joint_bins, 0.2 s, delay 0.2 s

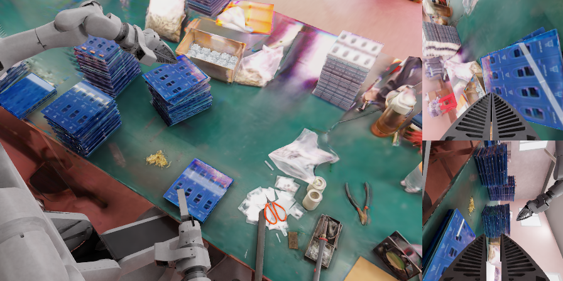R joints -113 -52 -15 -107 -69 32 -22, 339 -24 142, 47 87 -16, 11 13 99, 28. L joints 83 67 0 -109 25 4 -56, 619 377 245, 66 -12 -74, -71 22 -67, 0. Camera 105 -446 1089, 37 45 -81, 77 -64 0

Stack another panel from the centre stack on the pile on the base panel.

134 137 122 127 125 125 134 60 128 128 128 128 128 128 128 0
